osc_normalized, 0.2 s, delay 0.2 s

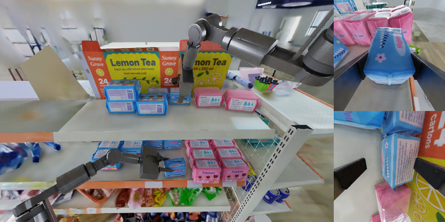R 692 -69 427, 46 8 -88, 89 -2 47, 94. L 521 -22 63, 13 -89 -44, -99 -13 -5, 54. Base. Head 0 33. Camera 55 0 733, 84 0 -55, 0 -100 0

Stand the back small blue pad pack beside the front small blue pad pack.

[0.000, -0.008, -0.009, -0.005, 0.002, -0.001, -1.00, 0.000, 0.000, 0.000, 0.000, 0.000, 0.000, -0.06, 0.000, 0.000, 0.000, 0.000, 0.000]
